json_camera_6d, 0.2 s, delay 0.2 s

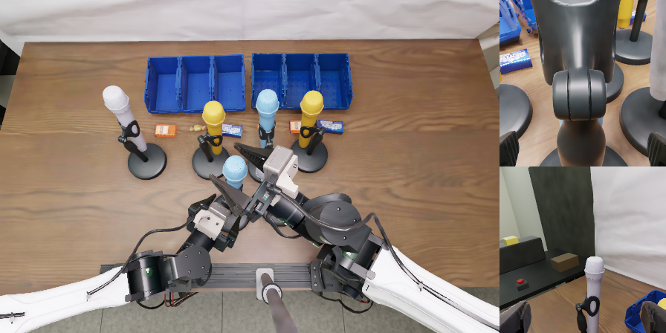R -35 -5 449, -82 -57 3, 54 -74 39, 67. L -56 98 666, 49 -65 58, 85 50 -16, 76. Camera 791, -1 -30 -95
{"right": {"position": [-0.035, -0.005, 0.449], "rotation": [0.202, -0.340, -0.918, 0.539, -0.744, 0.394], "gripper": 0.067}, "left": {"position": [-0.056, 0.098, 0.666], "rotation": [0.187, -0.573, -0.798, 0.852, 0.499, -0.159], "gripper": 0.076}}

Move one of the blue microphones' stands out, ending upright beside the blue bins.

{"right": {"position": [-0.037, -0.004, 0.447], "rotation": [0.210, -0.339, -0.917, 0.530, -0.748, 0.399], "gripper": 0.067}, "left": {"position": [-0.056, 0.097, 0.667], "rotation": [0.185, -0.574, -0.798, 0.852, 0.498, -0.160], "gripper": 0.035}}
